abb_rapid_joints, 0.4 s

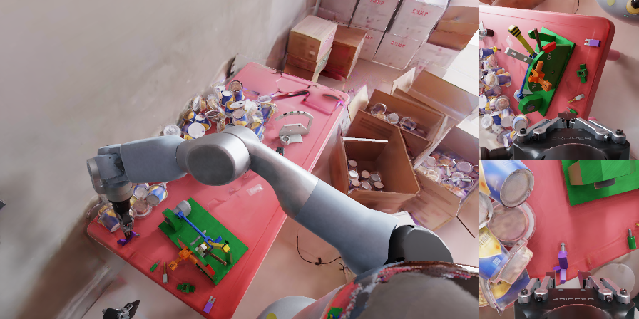R joints -138 -91 55 40 -82 26 58, 646 -10 57, -2 30 -95, -93 35 13, 34. L joints -38 -18 67 -120 1 -22 46, 410 102 199, 22 -61 -76, -26 72 -65, 0. Camera 149 61 906, 34 -50 -80, -82 -57 0
T_ROB_R: MoveAbsJ [-137.7,-91.4,55.4,39.6,-81.7,26.4,57.9], vmax, fine, tool0;
T_ROB_R: g_MoveTo 34.1;
T_ROB_L: MoveAbsJ [-37.8,-17.5,67.2,-119.9,1.5,-22.4,46.0], vmax, fine, tool0;
T_ROB_L: g_MoveTo 0.0;

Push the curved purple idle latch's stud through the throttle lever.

T_ROB_R: MoveAbsJ [-139.6,-90.3,59.1,38.6,-85.4,27.3,56.9], vmax, fine, tool0;
T_ROB_R: g_MoveTo 34.5;
